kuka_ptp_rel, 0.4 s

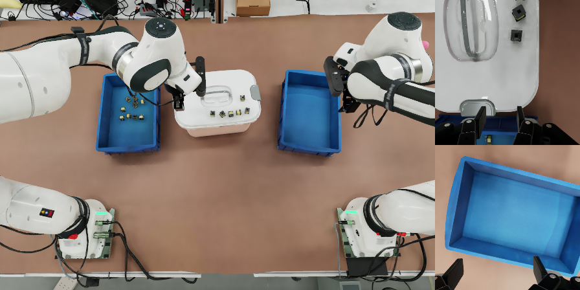R joints 12 -25 7 -150 4 126 -79, 373 -393 240, 1 0 -100, 99 11 1, 90. L joints -14 -1 -33 -127 2 127 39, 373 154 233, 2 1 -100, -100 -6 -2, 45. Camera -87 23 1040, 35 0 -94, 0 -100 -1

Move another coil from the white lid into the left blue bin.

L: PTP_REL {A1 -5.30, A2 7.89, A3 -1.20, A4 9.04, A5 5.47, A6 -2.88, A7 -8.14}
